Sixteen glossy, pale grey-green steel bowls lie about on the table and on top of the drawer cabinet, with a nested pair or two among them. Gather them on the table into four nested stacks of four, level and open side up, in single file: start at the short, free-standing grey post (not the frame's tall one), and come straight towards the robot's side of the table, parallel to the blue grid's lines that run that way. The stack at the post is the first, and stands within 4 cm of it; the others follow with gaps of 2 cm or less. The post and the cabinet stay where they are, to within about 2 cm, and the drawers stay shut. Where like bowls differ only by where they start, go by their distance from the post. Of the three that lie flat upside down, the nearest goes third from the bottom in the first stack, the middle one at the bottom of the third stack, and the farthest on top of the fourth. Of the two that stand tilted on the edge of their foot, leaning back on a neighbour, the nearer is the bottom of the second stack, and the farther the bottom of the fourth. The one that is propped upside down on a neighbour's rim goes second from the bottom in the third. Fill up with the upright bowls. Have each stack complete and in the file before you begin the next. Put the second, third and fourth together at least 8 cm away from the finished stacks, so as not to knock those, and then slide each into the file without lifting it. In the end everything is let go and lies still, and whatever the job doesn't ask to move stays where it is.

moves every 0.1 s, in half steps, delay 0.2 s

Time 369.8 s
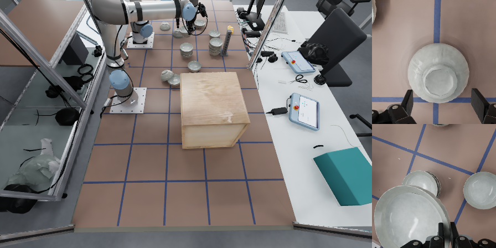C561 R507679541496598522535522409011 L481728651500600500503500400074

R480674562510548510490
R486634536506532506490
R490596520504518504490
R492560510502510502490
R494534506
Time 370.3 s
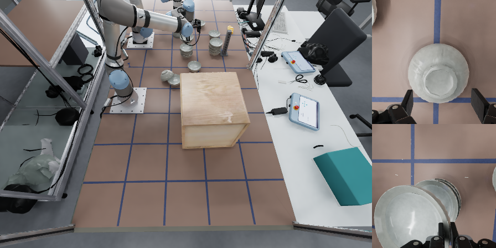C561 R504705554499596528506528404011 L481728651501600500503500400074

R496520504
R496510504
R498506504
R498504502
hold
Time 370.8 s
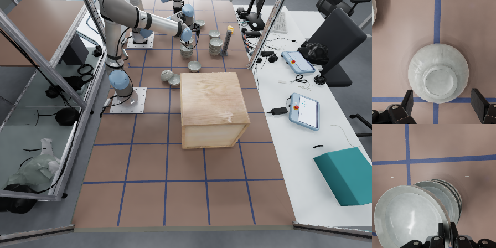C561 R503711555499596529502529404011 L481728651501600500503500400074

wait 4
R498510498
R498520498
R498538498
R500550498
R500554498
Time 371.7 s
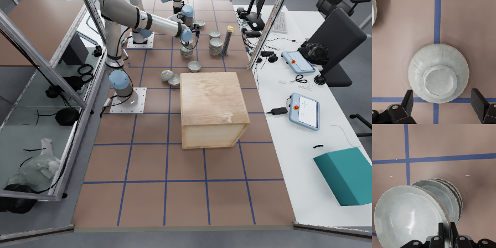C561 R503712555499596529502529404011 L481728651501600500503500400074

R500552498
R500542498
R502532498
R502520498500502500521
R502514498500502500521
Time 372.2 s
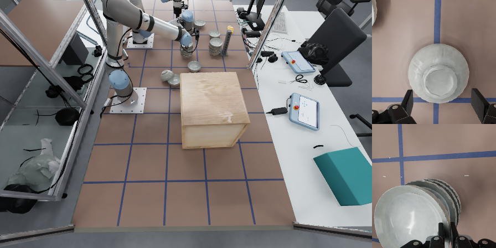C561 R502720555499596529503529404011 L481728651501600500503500400074

R502508498500502500521
R502504498500502500521
R502496496500502500512
R502488494
R502456486500500498500
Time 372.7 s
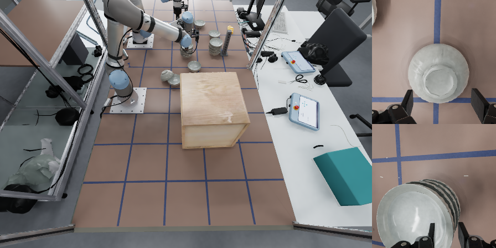C561 R502721555499596529502529404032 L481728651501600500503500400074

R500426478500500496500
R480402474500498484526
R460388474500496474526
R416412488498494460526
R378440506496490450526
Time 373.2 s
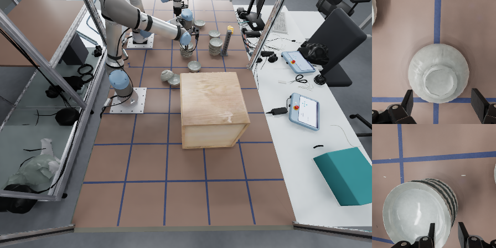C561 R502714553501596529502529404032 L481728651501600500503500400074

R346472521494490440511
R326494531492488432500
R356532533492488432500
R392560532490490434500
R450604532488490432500
